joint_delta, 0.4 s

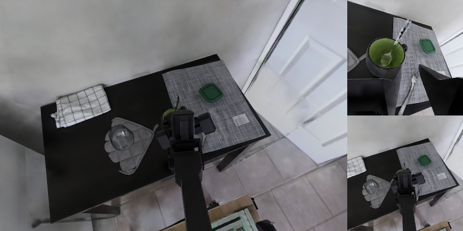R joints -15 89 55 -8 8 -23, 411 -138 152, 68 -34 -65, -9 -92 38, 31. Camera 150 0 768, 44 -15 -89, -33 -94 0

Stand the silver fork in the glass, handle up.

R492495498494489590501
